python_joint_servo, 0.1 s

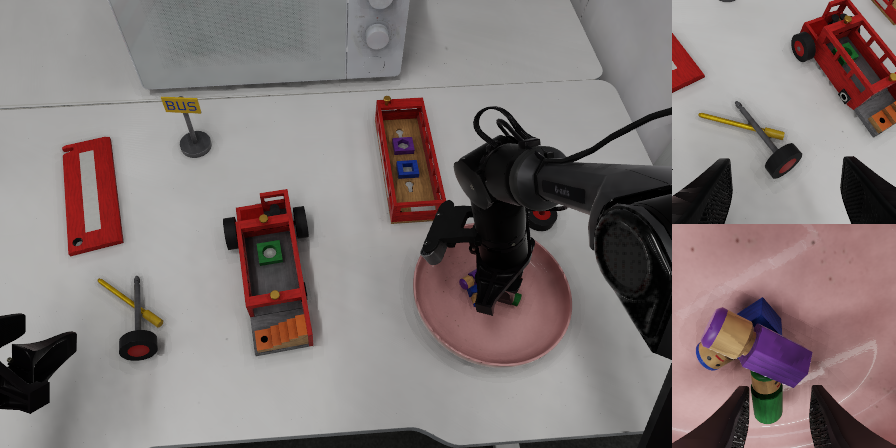R joints 11 114 -64 -19 57 -36, 308 -306 29, -15 -30 -94, 87 -50 2, 32. L joints 3 48 -18 -53 36 65, 216 224 178, 63 -40 -67, -42 -90 15, 59. Camera 0 -54 693, 53 -4 -85, -7 -100 0
right.servo_j([0.184, 1.986, -1.125, -0.327, 0.998, -0.627])
right.gripper.move(0.032)
left.servo_j([0.056, 0.844, -0.320, -0.933, 0.626, 1.128])
left.gripper.move(0.059)

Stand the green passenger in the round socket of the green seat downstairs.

right.servo_j([0.183, 2.002, -1.110, -0.323, 0.994, -0.631])
right.gripper.move(0.012)
left.gripper.move(0.060)
